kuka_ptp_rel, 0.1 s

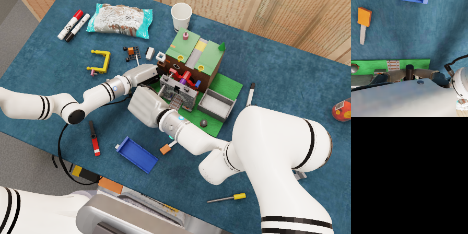R joints 97 -104 -17 -81 -55 62 -42, 320 116 99, 28 3 -96, 9 99 5, 13, tips -4 78 123, -2 117 129, -9 86 77, -27 86 72, -46 90 69. L joints -34 -103 -20 -62 88 38 -22, 416 116 33, -8 -76 -64, 99 -11 0, 21, tips -2 73 134, 0 119 140, 10 86 85, 28 87 81, 46 93 78. Camera 132 -46 767, 28 11 -95, 39 -92 0

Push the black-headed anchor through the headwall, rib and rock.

R: PTP_REL {A1 0.10, A2 0.18, A3 -0.23, A4 0.78, A5 -0.70, A6 -0.54, A7 1.26}
R: GRIP(0.0)
L: GRIP(0.0)
